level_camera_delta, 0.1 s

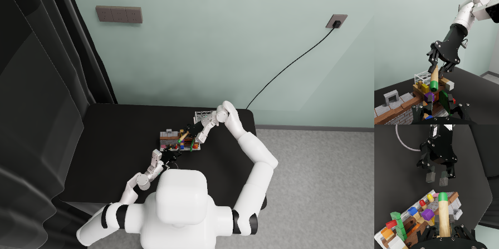R 20 1084 614, -72 68 -14, -67 -64 38, 18. L -30 1108 543, 63 1 77, 77 -6 -63, 28. Camera 1309, 2 85 53, 100 -3 0

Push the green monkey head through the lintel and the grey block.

R503504496501497497482 L500500500500500500501
